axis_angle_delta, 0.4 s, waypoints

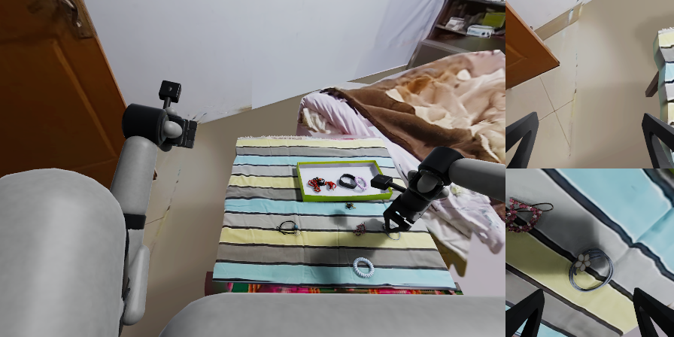R 445 -348 54, 1 1 -100, 64 -77 0, 74. L 596 274 244, 75 12 -65, -2 -98 -21, 89. Base. Camera 66 59 659, 69 0 -72, 1 -100 1

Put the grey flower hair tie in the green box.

right position: -0.3 0.0 -0.2; rotation: -0.25 0.97 0.04 0.3; gripper: 7.5
left position: 0.0 0.0 0.0; rotation: 0.50 0.45 -0.74 0.1
base: 0.0 0.0 0.0
